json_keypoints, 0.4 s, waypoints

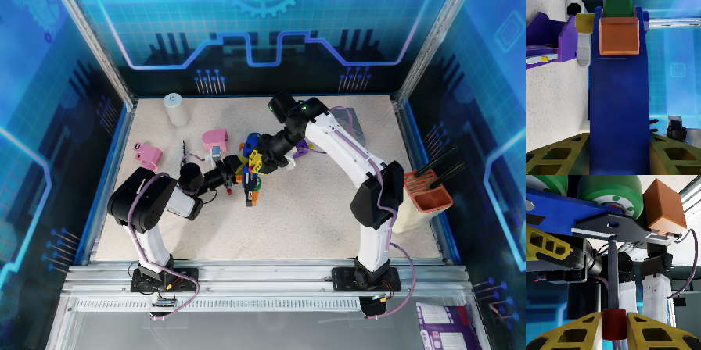R 262 26 242, -28 70 -66, -93 -37 1, 14. L 333 60 149, 50 -87 -1, 0 -1 100, 33. Camera -164 -8 951, 49 1 -87, 0 -100 -2
{"right": {"points": [296.0, -57.0, 321.5, 277.9, 32.8, 242.1, 245.9, 20.1, 242.4]}, "left": {"points": [272.4, 164.1, 149.9, 332.6, 60.1, 175.5, 332.7, 60.5, 122.9]}}

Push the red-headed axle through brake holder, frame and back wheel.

{"right": {"points": [295.6, -57.7, 312.8, 270.8, 28.6, 232.5, 252.2, 21.1, 232.7]}, "left": {"points": [272.5, 163.3, 150.8, 333.1, 59.4, 168.7, 333.1, 60.0, 129.5]}}
